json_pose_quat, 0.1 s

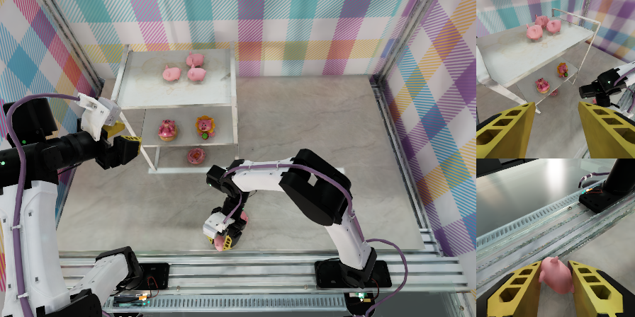R 85 64 34, -72 37 -58, 50 86 -8, 35. L 256 249 339, 64 -56 -53, -65 -76 2, 58. Camera -107 1 854, 50 1 -87, -1 -100 -1
{"right": {"position": [0.085, 0.064, 0.034], "rotation": [0.449, -0.248, -0.854, -0.086], "gripper": 0.035}, "left": {"position": [0.256, 0.249, 0.339], "rotation": [0.177, 0.823, -0.295, 0.453], "gripper": 0.058}}

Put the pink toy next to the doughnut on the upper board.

{"right": {"position": [0.095, 0.065, 0.081], "rotation": [0.439, -0.234, -0.860, -0.114], "gripper": 0.029}, "left": {"position": [0.258, 0.260, 0.331], "rotation": [0.167, 0.822, -0.285, 0.463], "gripper": 0.059}}
